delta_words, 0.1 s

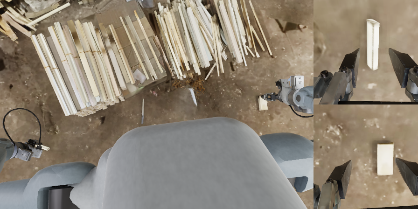R 583 1073 211, -3 98 21, 100 2 5, 63. L -643 1169 -58, 0 100 0, -33 0 -95, 40. Camera 1206, 0 99 15, 100 0 0

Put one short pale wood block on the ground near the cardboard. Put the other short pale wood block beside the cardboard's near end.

R right 32 down 60 near 18 tipnear 1 cw 1 tipright 2 open 1 L left 1 up 1 tipaway 0 close 1
